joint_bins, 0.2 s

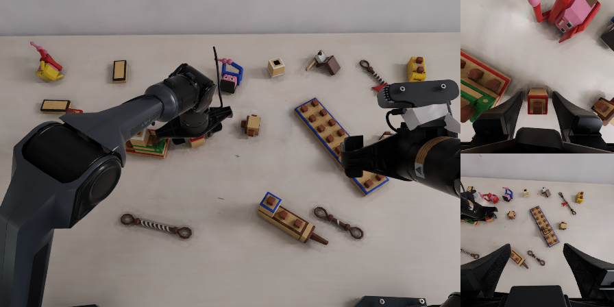R joints 27 58 -51 -22 58 38, 242 -221 249, 59 4 -80, 7 -100 0, 100. L joints -34 133 -95 8 53 -58, 407 77 17, 16 7 -98, 35 -94 -1, 56. Camera -4 8 698, 47 -1 -88, -2 -100 0

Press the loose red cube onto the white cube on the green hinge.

128 128 128 128 128 128 255 128 128 128 128 128 128 146
